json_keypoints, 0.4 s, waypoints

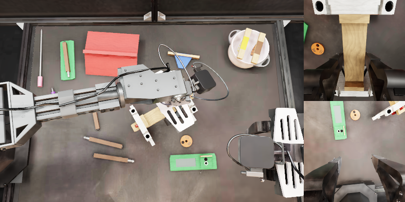R 1 -204 209, 5 31 -95, 100 -1 5, 51. L 105 -28 91, -3 1 -100, 87 50 -2, 35. Camera 4 -1 705, 20 1 -98, -1 -100 -1
{"right": {"points": [-5.0, -241.6, 323.2, -34.8, -204.3, 207.6, 36.0, -204.7, 210.9]}, "left": {"points": [108.8, -29.2, 211.0, 129.1, -14.5, 90.4, 81.0, -42.0, 91.7]}}

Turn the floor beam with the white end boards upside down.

{"right": {"points": [0.9, -240.1, 327.5, -35.4, -203.7, 213.2, 37.1, -203.4, 213.2]}, "left": {"points": [107.0, -30.5, 195.8, 114.4, -24.6, 75.8, 97.1, -34.5, 75.9]}}
